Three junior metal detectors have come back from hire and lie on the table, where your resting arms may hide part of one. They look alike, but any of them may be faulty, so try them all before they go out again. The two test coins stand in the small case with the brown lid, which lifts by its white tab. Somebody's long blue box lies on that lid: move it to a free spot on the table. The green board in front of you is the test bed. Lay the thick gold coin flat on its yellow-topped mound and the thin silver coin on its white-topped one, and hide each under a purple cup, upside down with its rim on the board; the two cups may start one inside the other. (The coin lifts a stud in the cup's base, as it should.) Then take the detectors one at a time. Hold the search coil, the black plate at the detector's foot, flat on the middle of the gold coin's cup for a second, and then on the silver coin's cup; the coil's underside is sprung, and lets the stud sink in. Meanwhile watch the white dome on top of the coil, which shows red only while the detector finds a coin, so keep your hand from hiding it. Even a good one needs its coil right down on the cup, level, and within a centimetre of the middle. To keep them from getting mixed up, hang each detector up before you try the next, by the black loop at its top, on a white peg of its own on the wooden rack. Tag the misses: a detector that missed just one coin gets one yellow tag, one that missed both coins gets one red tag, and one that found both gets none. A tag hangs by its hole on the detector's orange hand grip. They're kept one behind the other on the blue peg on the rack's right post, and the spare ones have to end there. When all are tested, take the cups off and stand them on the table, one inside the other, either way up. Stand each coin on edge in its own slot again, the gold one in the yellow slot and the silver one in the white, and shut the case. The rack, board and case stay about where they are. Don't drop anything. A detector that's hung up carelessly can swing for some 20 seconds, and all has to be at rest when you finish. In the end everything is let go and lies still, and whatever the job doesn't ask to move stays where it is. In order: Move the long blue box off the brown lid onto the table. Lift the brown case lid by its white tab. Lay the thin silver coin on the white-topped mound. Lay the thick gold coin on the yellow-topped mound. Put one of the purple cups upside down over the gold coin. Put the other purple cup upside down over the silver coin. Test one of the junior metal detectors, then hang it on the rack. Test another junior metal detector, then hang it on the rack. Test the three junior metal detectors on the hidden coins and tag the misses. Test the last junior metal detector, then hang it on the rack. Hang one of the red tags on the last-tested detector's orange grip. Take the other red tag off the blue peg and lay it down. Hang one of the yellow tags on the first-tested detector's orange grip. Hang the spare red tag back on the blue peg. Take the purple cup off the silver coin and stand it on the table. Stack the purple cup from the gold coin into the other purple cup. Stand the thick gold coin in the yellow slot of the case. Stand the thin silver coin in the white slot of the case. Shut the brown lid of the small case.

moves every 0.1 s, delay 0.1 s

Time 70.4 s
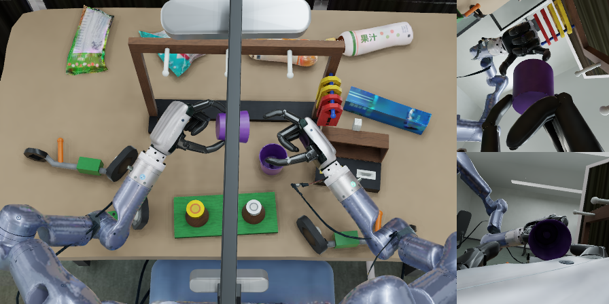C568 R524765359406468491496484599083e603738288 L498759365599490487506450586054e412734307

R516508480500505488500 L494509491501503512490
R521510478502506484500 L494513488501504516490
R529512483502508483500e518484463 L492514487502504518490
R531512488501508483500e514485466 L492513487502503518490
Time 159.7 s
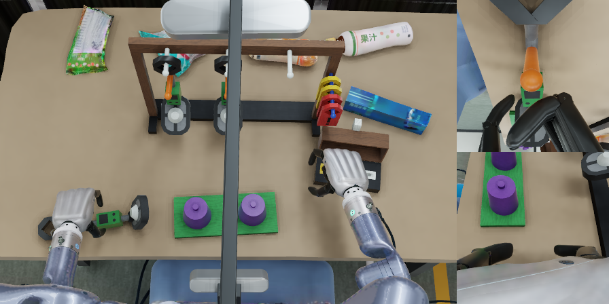C568 R549789350439578514503484599048e587751239 L431808333555583508486500599051e387719279

R537498495508503498500
R537499495508503498500
R537499494508503498500
R537498494508503497500
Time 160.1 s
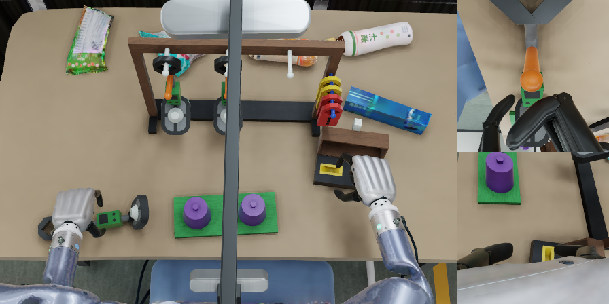C568 R563789348441577525507473596048e590744231 L431808333555583508486500599051e387719279

R534498495507503497500
R522498497504502499500
R518498498504501499500e510490499
R518498498504501499500e510490500
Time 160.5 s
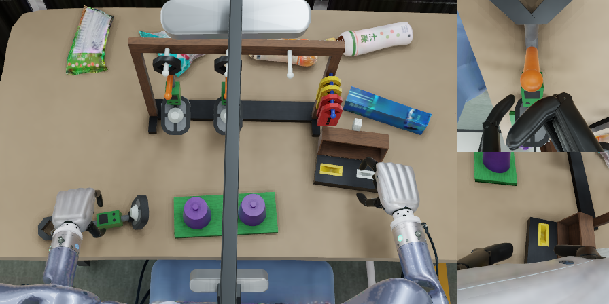C568 R574788346445577533508465593048e592740227 L431808333555583508486500599051e387719279

R516499497503502502500
R512499498503501500500
R510499498503501500500
R509499498
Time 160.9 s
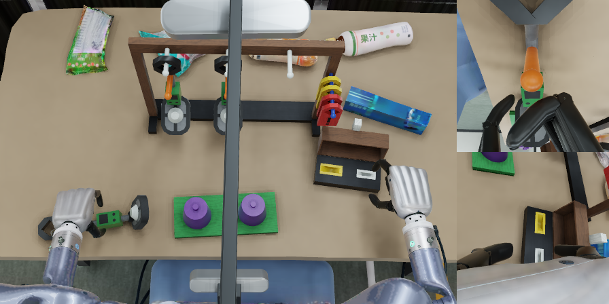C568 R580788345445575537509461592048e594737227 L431808333555583508486500599052e387719279

R508500498501501500500
R507500499501501499500
R507500499
R508500499502501499500
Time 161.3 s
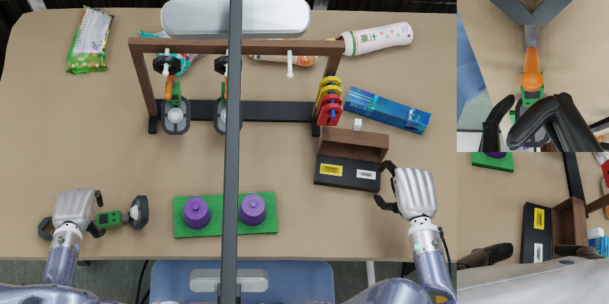C568 R583788344446575539510459591048e595736227 L431808333555583508486500599052e387719279

R507499500
R503499500
hold
hold
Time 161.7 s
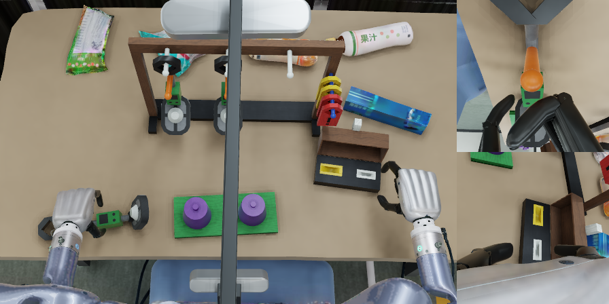C568 R584787344447574540510458590048e595736227 L431808333555583508486500599052e387719279

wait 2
L503505500
L506509500
L506509501
L503505501
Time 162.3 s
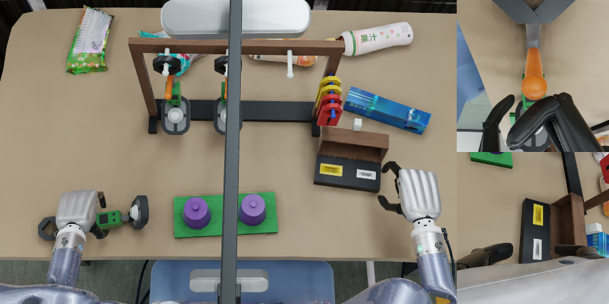C568 R585787344447574541510458590048e595736227 L432811333556583508486500599052e388721279

L502504501
L502505501
L503506501
L503506501
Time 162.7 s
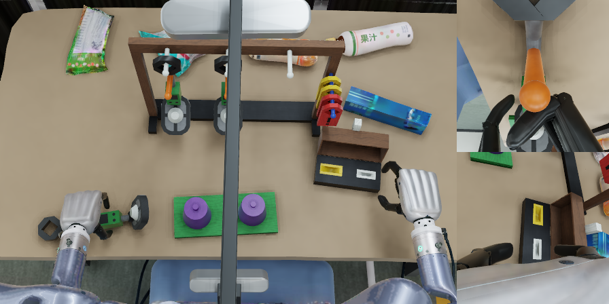C568 R585787344447574541510458590048e595736227 L434813333556583508486500599052e389724279

L503506501
L502503501
L500501501500499501460
L499500501500499501460
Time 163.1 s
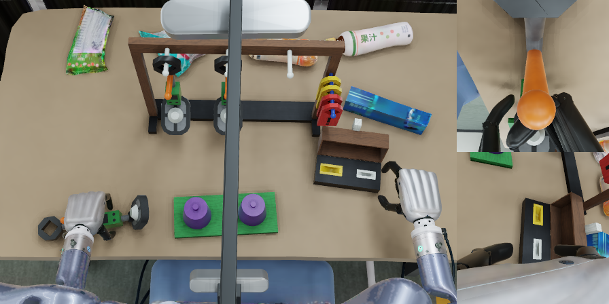C568 R585787344447574541510458590048e595736227 L435815333555583508486500599043e390726280

L500499501500500500481
L500499502500500500488
L500499502500500500488
L500499502500500500488
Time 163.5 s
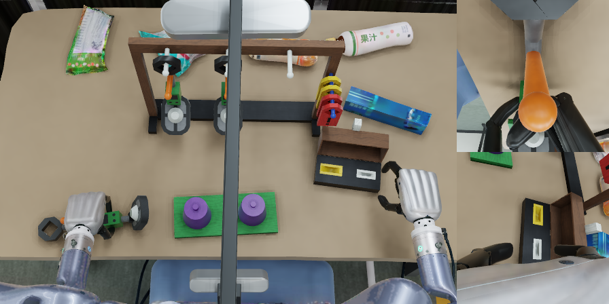C568 R585787344447574541510458590048e595736227 L435815333555583508485500599029e391726280

hold
hold
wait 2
L500485500
L501470500501501501490
